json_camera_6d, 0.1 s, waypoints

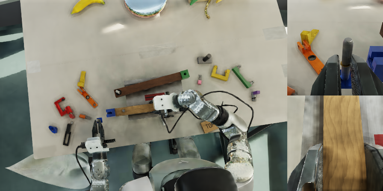R 35 46 754, -76 21 61, -13 -98 16, 30. L -167 101 714, -13 -94 32, 99 -13 1, 7. Camera 833, 0 -16 -99
{"right": {"position": [0.035, 0.046, 0.754], "rotation": [-0.630, -0.043, -0.775, -0.134, -0.977, 0.163], "gripper": 0.030}, "left": {"position": [-0.167, 0.101, 0.714], "rotation": [-0.029, -0.314, -0.949, 0.991, -0.134, 0.014], "gripper": 0.007}}

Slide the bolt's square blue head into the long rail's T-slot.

{"right": {"position": [0.035, 0.046, 0.754], "rotation": [-0.634, -0.041, -0.772, -0.135, -0.977, 0.162], "gripper": 0.000}, "left": {"position": [-0.161, 0.089, 0.717], "rotation": [-0.020, -0.323, -0.946, 0.991, -0.135, 0.025], "gripper": 0.000}}
